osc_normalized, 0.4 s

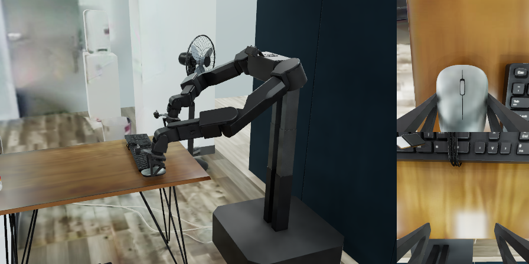R 467 -203 80, 23 0 -97, 0 -100 0, 84. L 648 135 31, 31 0 -95, -2 -100 0, 60. Camera 989 1687 795, -32 -88 -34, -94 34 0

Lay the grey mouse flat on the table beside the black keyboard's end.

[0.000, 0.000, 0.000, 0.000, 0.000, 0.000, -0.68, 0.001, -0.006, -0.008, 0.000, 0.000, 0.000, 0.01]
